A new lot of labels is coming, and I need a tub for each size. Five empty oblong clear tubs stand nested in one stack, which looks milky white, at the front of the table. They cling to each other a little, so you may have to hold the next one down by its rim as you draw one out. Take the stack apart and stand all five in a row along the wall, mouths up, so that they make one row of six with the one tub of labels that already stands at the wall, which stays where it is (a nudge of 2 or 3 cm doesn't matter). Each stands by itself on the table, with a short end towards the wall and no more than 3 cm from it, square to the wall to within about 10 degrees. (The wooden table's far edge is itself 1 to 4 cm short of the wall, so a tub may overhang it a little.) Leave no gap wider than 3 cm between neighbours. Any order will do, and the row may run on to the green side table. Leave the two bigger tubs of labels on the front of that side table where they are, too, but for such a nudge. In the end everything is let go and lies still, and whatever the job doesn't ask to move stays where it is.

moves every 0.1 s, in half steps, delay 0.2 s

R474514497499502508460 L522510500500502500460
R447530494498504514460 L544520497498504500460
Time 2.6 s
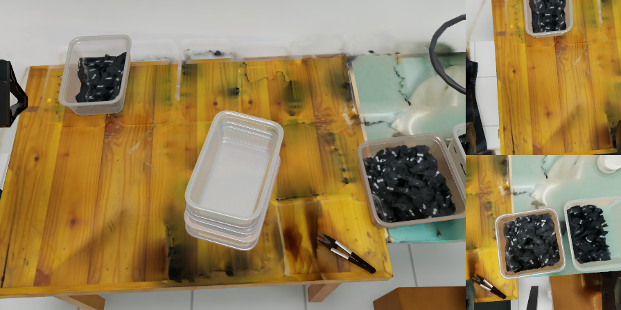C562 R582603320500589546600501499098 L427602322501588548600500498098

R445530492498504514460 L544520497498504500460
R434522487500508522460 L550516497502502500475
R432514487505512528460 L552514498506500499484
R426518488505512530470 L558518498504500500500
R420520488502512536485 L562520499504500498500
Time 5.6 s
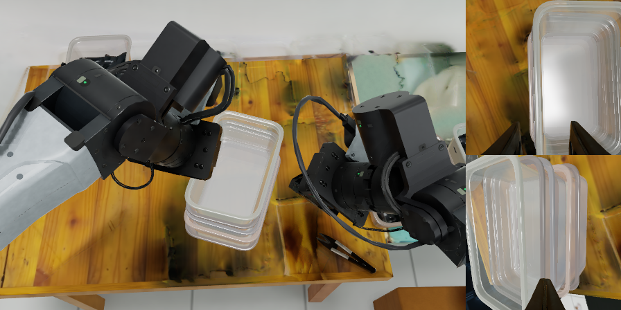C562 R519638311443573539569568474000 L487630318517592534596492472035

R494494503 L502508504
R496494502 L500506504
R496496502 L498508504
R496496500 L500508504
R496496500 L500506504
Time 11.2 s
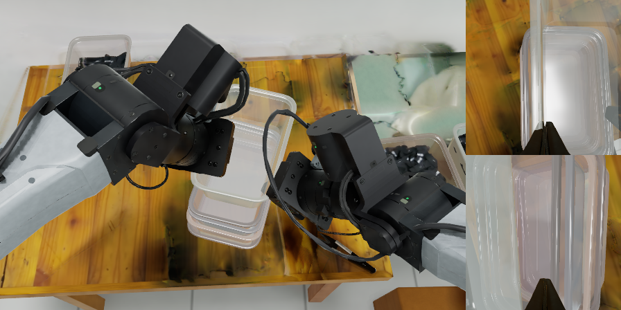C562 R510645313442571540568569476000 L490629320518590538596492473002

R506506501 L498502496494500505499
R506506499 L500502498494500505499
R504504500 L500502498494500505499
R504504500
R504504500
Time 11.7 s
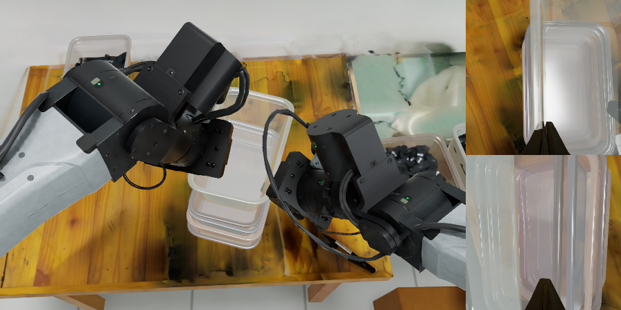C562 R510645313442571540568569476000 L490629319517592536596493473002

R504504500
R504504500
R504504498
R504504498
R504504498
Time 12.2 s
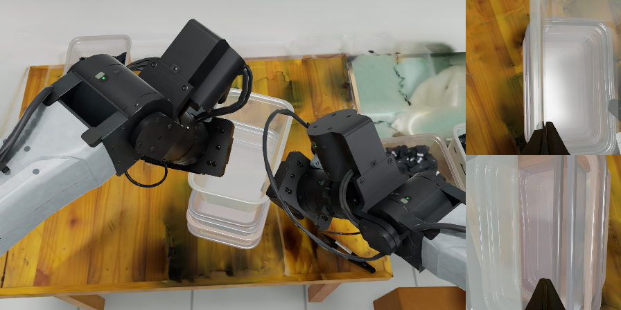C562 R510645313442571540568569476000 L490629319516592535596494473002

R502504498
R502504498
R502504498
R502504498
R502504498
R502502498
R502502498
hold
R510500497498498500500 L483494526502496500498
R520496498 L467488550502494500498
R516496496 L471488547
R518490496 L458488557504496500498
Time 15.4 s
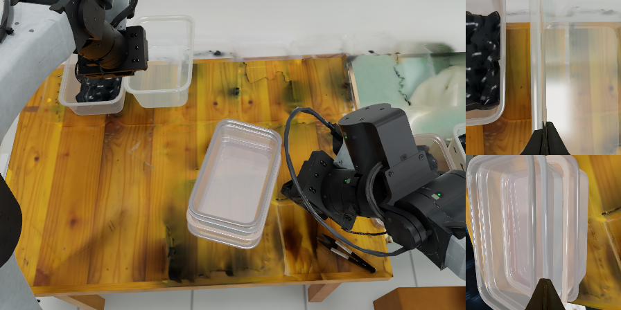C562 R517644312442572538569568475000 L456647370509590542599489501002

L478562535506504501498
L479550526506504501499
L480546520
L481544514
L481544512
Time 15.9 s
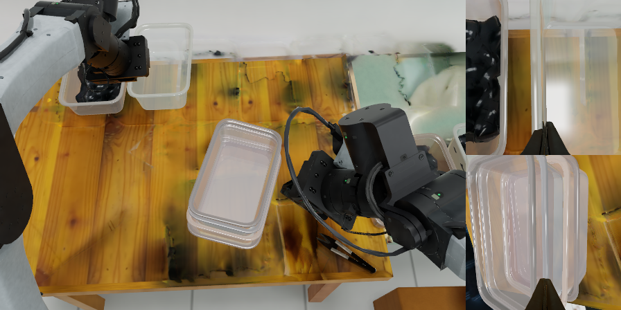C562 R517644312442572538569568475000 L454656375509589544599489501002

L481544508
L481544506
L481544506
L481544506
L480540504
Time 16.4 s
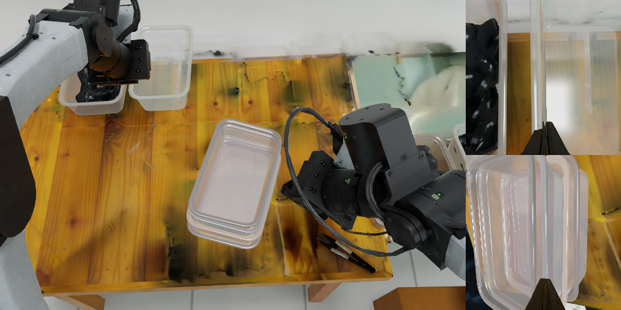C562 R517644312442572538569568475000 L454660376510589544599489500002

L482532502
L482528500
L482526500
L482526500
L482526498
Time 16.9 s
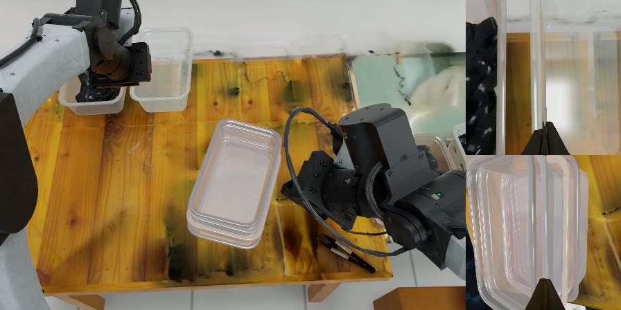C562 R517644312442572538569568475000 L454661377510589545599489500002

L484522498
L492514501
L498504502
hold
hold
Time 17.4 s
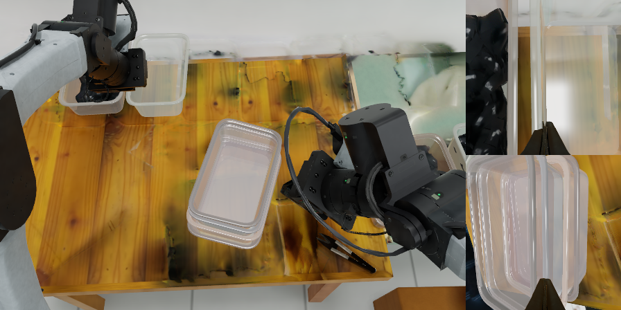C562 R517644312442572538569568476000 L452665377509589544599490500002

hold
hold
L500490498500498500516
L500480498500498500516
L496450496500500498512
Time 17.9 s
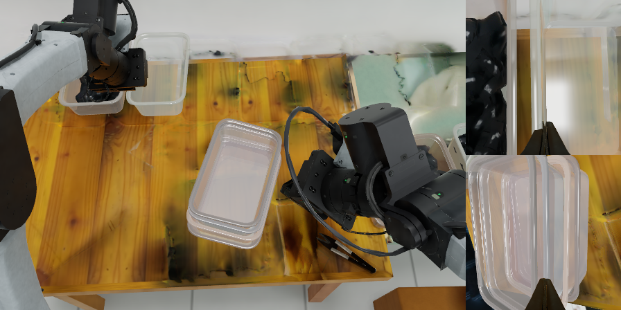C562 R517644312442572538569568476000 L452665377509589545599490499005

L494420497
L494410497
R496496500499500492534 L502396482497502494500
R490494501500502486534 L509394457491506489500
R488494499500502480522 L516390444488510485500
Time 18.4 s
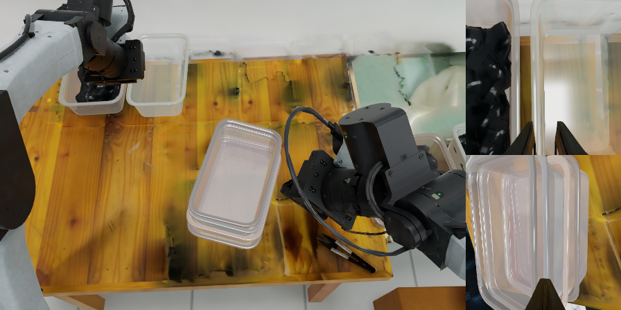C562 R517644312442572538569568476012 L451659378510589544599489499017

R489502493497502476500 L527394429488512479483
R497508490495504472500 L535406416487514475483
R501512490495506472500 L539424411485514475495
R503512488495506470500 L544442405481516474500
R505512487495508468500 L549460396477518472500
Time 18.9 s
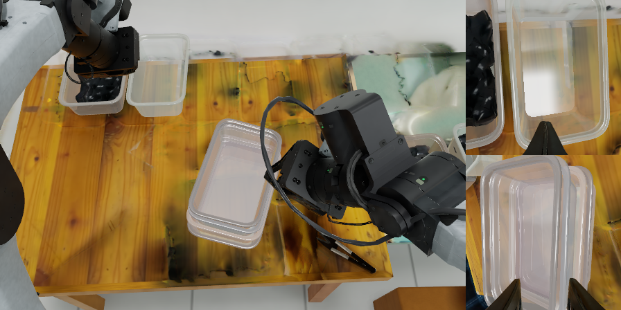C562 R514640314450577540577561479033 L456646369524590537597477494000

R507512487495508470500 L544474403477518476500
R507510489495508470500 L548474400477518474500
R509510489495508468500 L552470400479520472500
R509512489495508470500 L548468408481516474500
R509512487495508470500 L552466404483518474500
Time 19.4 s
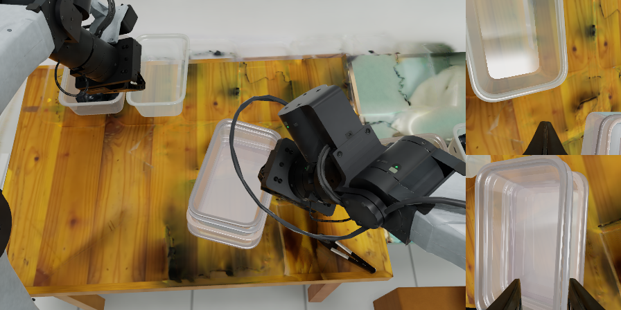C562 R512640315463583541585548478033 L463645356539589523592462490000

R510512485495508468500 L558468399483518474500
R510510485495508470500 L559468397483520474500
R511510487497508470500 L561470397483518474500
R515510486497508470500 L556474401486516477500
R513510487497508470500 L550478406486512479500
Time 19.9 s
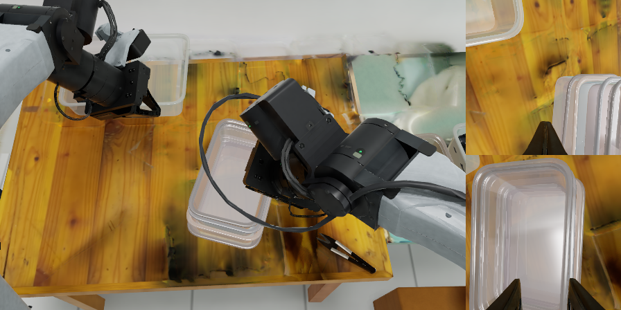C562 R510639315475587542590536477033 L471644342553584512584448486000

R512510485495508472500 L544476421488510483500
R516512484496506478500 L530472444493506487500
R516512484496506480500 L527474455495504490500
R516510484496506482500 L525476455497502492500
R508508485496504484500 L525478455497500494500
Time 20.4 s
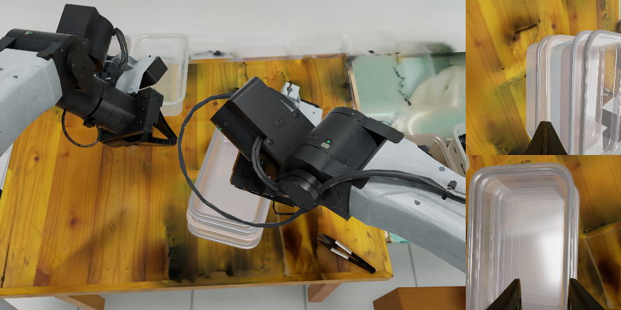C562 R510638315486589543593527476033 L477645331560580503580442484000

R508508485496504484500 L524476461
R510508485496504484500 L521476468
R510508485496504484500 L519478470
R510508485496504484500 L517480468
R510510485496504484500 L517478470
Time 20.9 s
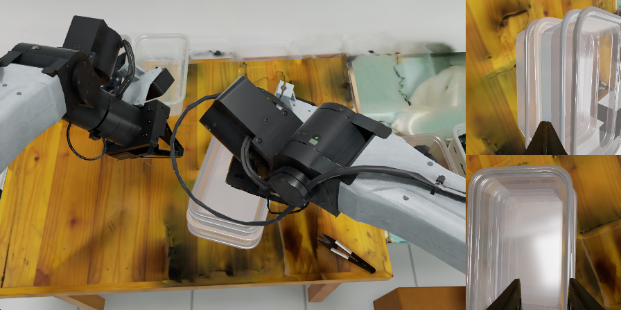C562 R508637316489590543594523476033 L480645326560580502579441484000

R510512485497504486500 L513478474
R512512485497504488500 L512476481
R514512484497504488500 L508478483
R514510484497504488500 L508478483
R514510484495504490500 L508478483
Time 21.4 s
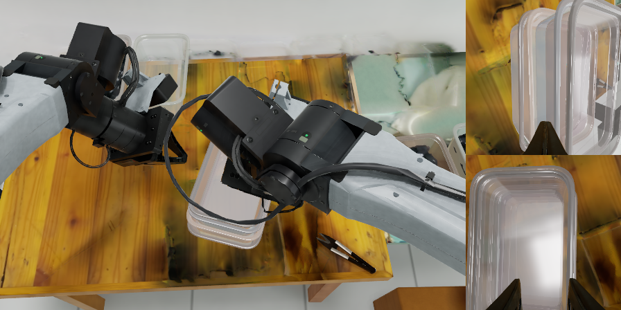C562 R508637316491590543594522475033 L481646325560580502579441485000

R511510487495504492500 L508478481
R509508493497502494500 L506480483
R506504495 L502488486
L501498488
L499504490
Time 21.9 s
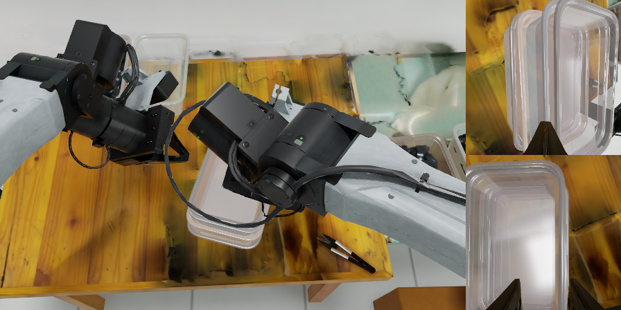C562 R509638314495590542595518474033 L482642324561579504578440483000

L499504492
L499502494
hold
hold
hold
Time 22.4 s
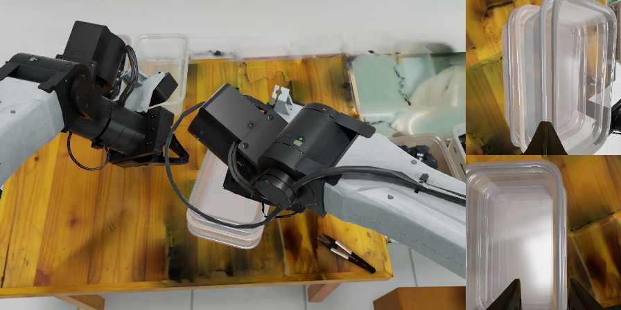C562 R510638314495591542595518473033 L482642323562579503578439485000

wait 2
R498514498500502500500 L504516498
R496528496 L506530495500502500500
R498528496 L506528495
R498536498498502498500 L512520503
R492534503 L517514510508500499500
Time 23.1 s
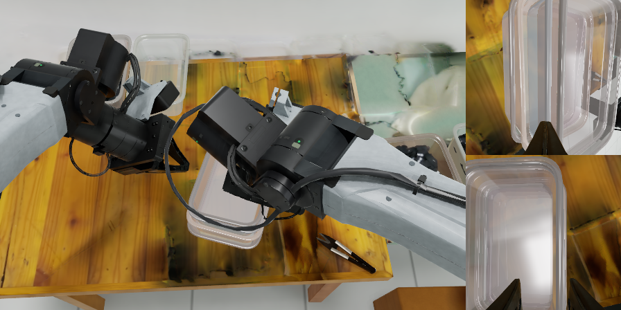C562 R510640313496591541595516473033 L482646319561579499579440487000

R492534503 L517514510508500499500
R492534501 L515508512508500499500
R492528503 L510504517510498499500
R490528505 L510504517508498499500
R492526505 L508504515508498499500
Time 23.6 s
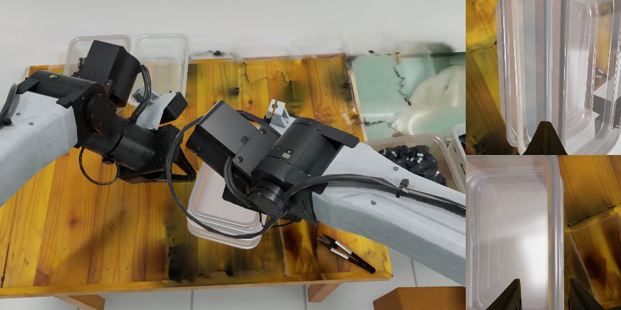C562 R509645312497591540595515473033 L484648318561579498578439486000

R494522505 L511504513508498499500
R496516504 L513504511508498501500
R496512504 L511504513508498501500
R496512502 L506500515508498501500
R498512502 L500500518510498501500
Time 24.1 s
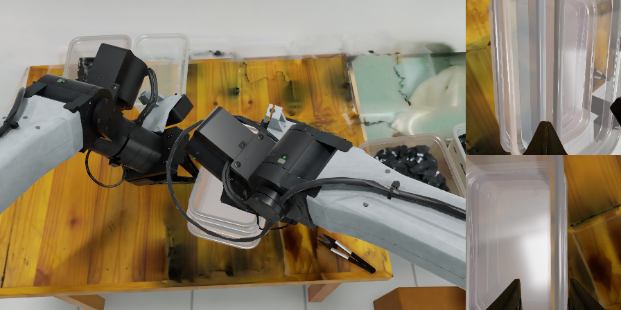C562 R509647313496591541595516473033 L487649317561579497578439486000

R498510502 L498500518510498501500
R500506502 L498500518510498501500
L498500518510498501500
L498500516508498501500
L497500512506498501500
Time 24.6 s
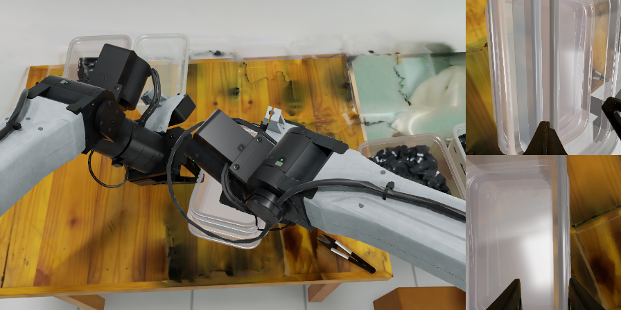C562 R508648313496591541595516473033 L487649318562579499577439485000

L495500509
L494500505
L496502502
hold
hold
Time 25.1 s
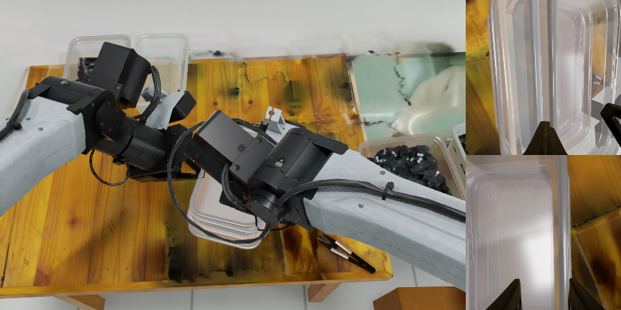C562 R508648313496591541595516473033 L487649319562579501578439484000

hold
hold
R500498500500502500467
R500498500500502500467
R500498500498502500486
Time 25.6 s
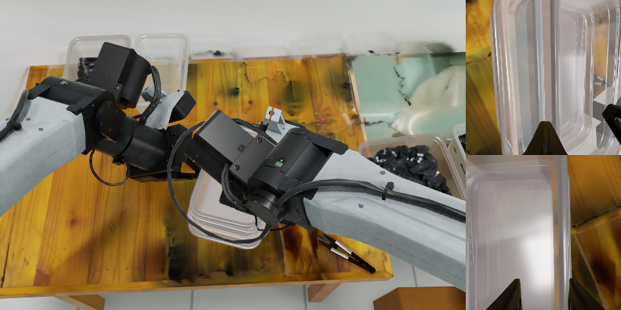C562 R508648313496591541595516472014 L487649320561579501578440484000

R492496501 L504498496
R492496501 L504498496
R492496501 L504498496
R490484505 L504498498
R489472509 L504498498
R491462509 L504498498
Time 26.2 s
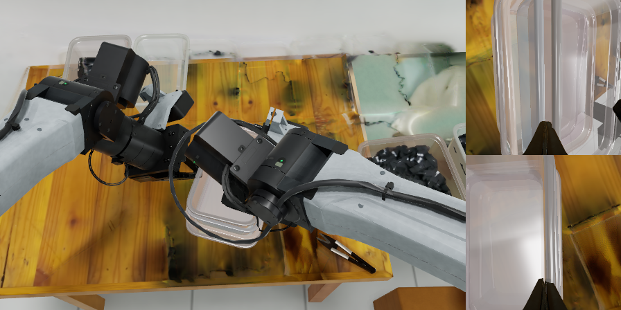C562 R509648313498591541595515471002 L486649320561580502579440484000

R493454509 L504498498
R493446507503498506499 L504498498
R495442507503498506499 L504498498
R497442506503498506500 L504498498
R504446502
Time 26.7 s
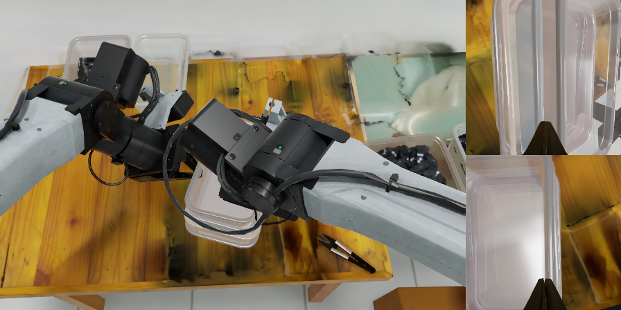C562 R508642313498591540595514471000 L486649320561579502579440484000

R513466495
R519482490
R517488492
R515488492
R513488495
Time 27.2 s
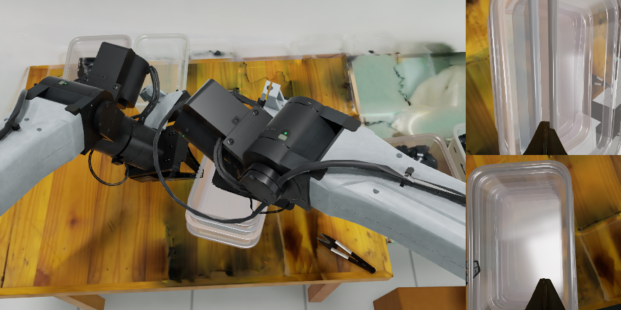C562 R507637315495590542594518472000 L487649320562579501578439484000

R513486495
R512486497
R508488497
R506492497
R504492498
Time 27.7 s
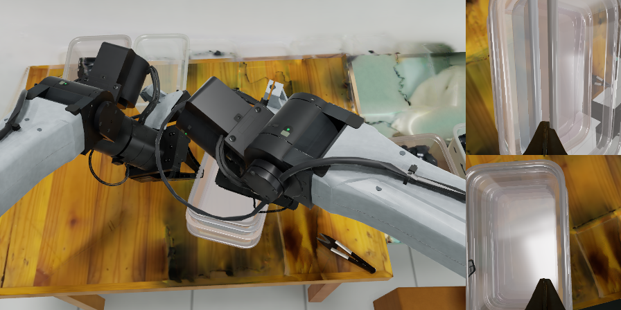C562 R508636314497591541594516471000 L487649320562579501578439484000

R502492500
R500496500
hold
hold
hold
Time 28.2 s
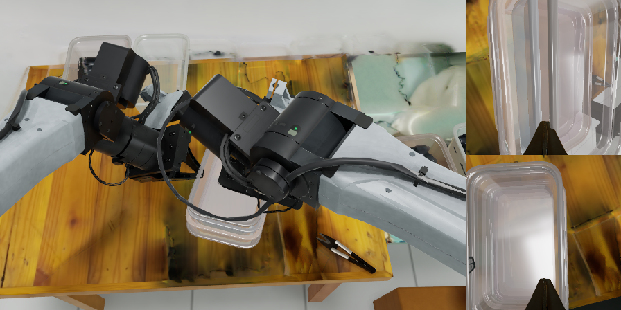C562 R508635314496591541595517472000 L487649320562579501578439484000

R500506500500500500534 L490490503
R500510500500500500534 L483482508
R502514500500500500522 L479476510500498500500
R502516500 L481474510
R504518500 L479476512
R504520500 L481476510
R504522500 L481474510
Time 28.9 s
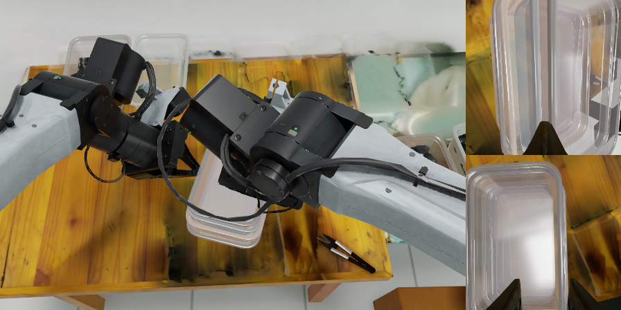C562 R509635314496591541595517472034 L485647320561579501578439485000

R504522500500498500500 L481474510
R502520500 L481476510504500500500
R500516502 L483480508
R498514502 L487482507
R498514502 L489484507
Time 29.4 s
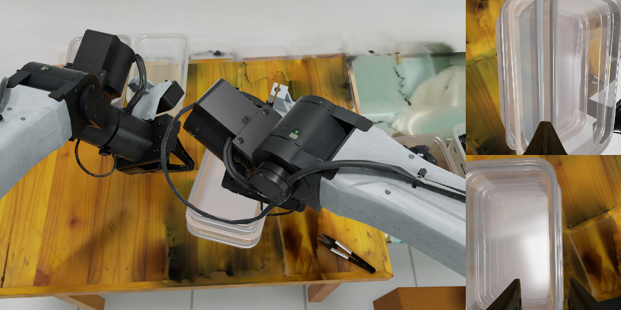C562 R510637313497591540595515473034 L483645321561579502578440485000

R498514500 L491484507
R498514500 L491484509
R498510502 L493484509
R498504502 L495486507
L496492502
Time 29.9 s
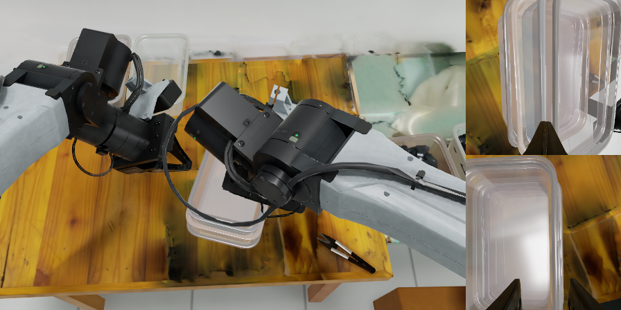C562 R510638313496591540595516473034 L482644322561579502578440485000

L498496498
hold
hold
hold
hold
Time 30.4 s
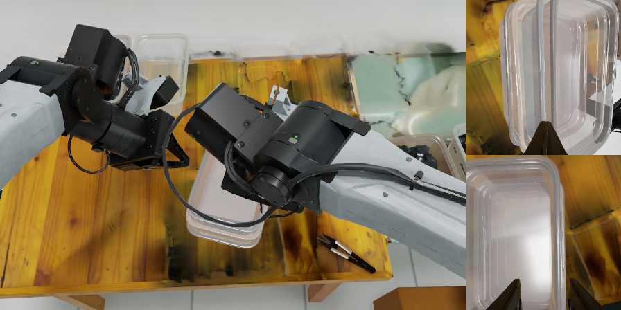C562 R509638314496591541595517473034 L482643322562579502578440484000

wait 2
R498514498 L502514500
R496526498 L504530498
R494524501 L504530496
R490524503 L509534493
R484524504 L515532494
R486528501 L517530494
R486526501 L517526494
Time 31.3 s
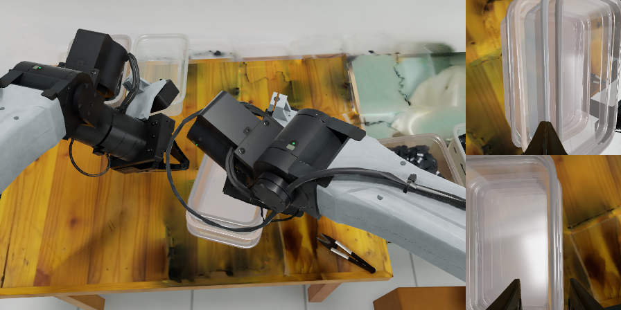C562 R510642313496591541595516473034 L482645321562579503578440484000

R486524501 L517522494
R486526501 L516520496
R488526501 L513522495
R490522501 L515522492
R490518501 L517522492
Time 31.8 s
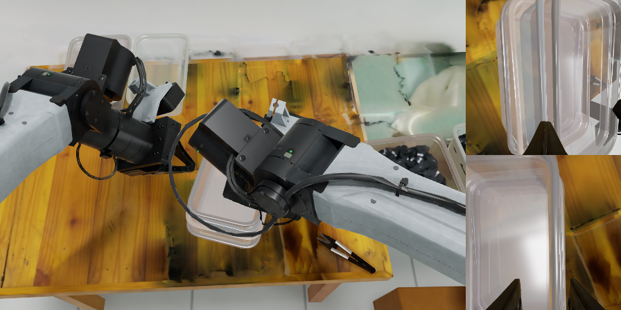C562 R509646314495591541595517473034 L484646321562578503577439483000

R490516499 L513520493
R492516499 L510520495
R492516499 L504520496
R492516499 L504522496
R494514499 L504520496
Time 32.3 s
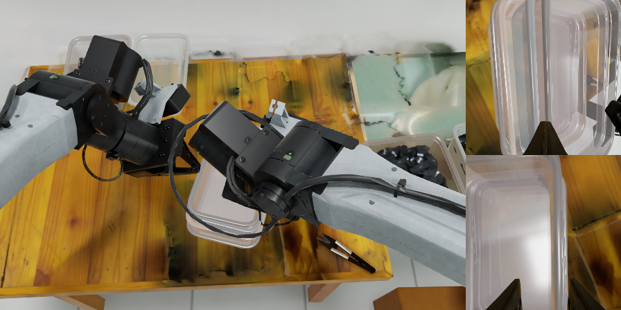C562 R509646314495591542595518473034 L486646321563578503577439484000

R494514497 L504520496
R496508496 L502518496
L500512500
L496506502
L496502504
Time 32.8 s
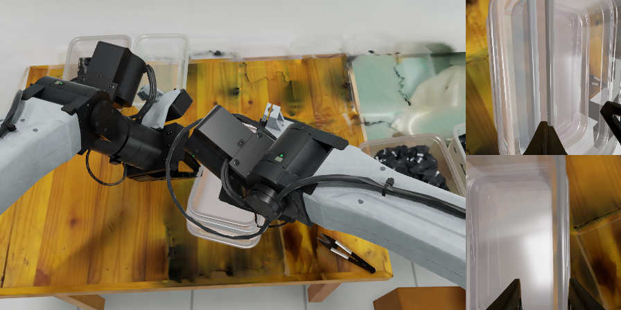C562 R508648314496591541595517473034 L486649320563578502577438485000

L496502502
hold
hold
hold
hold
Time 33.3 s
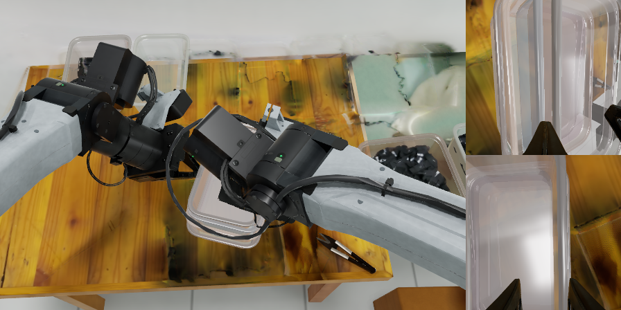C562 R508648314496591541595517473034 L486649320562579503578440485000

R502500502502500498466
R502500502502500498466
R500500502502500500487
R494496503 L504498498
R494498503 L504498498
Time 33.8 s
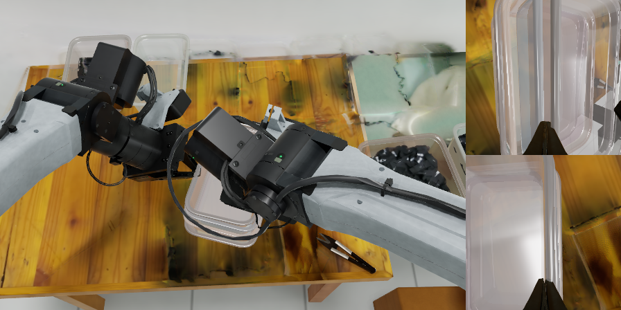C562 R509648313497591541595515472001 L486649320561579503579440485000

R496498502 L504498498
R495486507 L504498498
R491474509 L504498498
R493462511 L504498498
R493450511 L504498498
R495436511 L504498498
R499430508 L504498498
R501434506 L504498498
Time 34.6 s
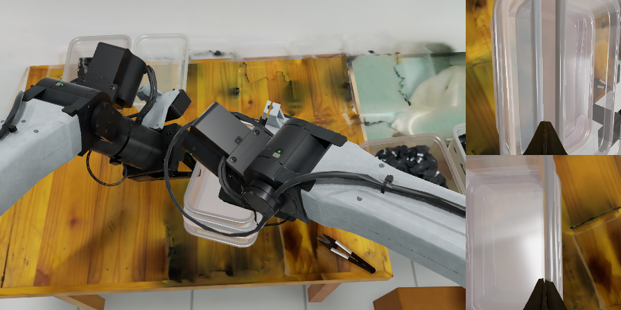C562 R508645314498591540595514472001 L486649320561579503579440485000

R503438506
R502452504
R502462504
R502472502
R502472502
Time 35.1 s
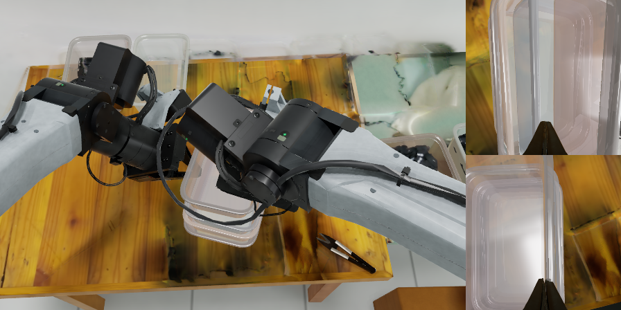C562 R508638314498591541595515473001 L486649320561579503578440485000

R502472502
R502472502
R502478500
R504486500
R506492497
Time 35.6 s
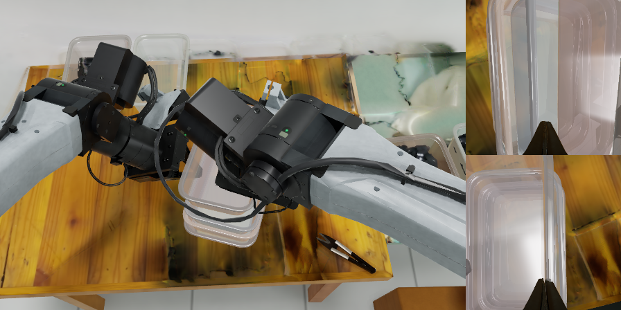C562 R508636315497591542595516473001 L486649320562579503578439484000

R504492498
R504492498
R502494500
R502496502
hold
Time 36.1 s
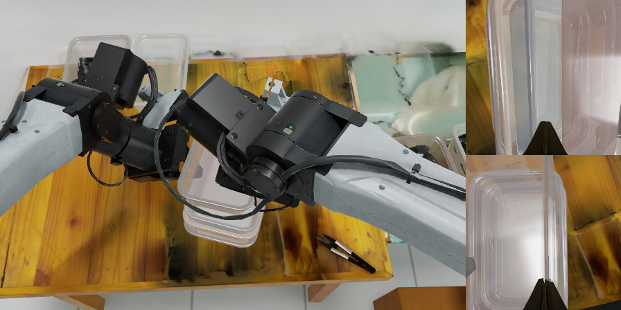C562 R508635315495591541595517473001 L486649320562579503578439484000

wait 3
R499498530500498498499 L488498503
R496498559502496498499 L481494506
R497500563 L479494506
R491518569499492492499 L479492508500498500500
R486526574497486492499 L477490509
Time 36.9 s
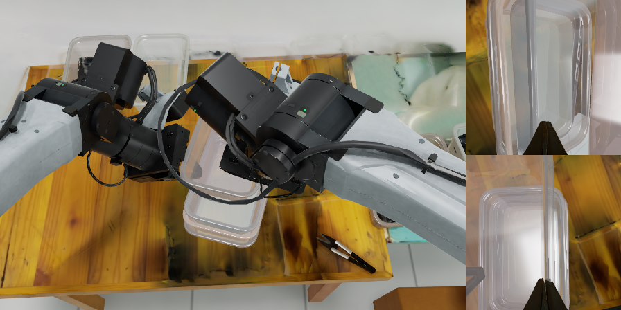C562 R509631321494590544594520473001 L485649320561579502578439485000

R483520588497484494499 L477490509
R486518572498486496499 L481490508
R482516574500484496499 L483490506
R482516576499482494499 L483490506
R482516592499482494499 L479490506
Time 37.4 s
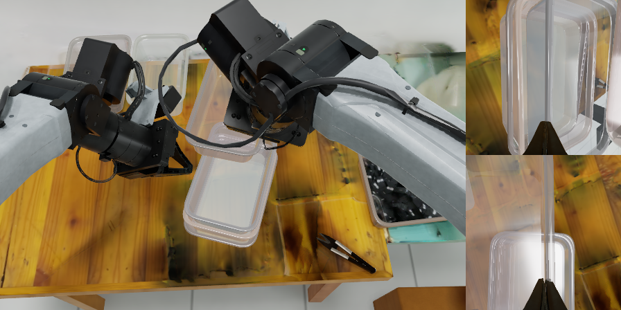C562 R510630334494590544596517478001 L482648321561579503579440487000

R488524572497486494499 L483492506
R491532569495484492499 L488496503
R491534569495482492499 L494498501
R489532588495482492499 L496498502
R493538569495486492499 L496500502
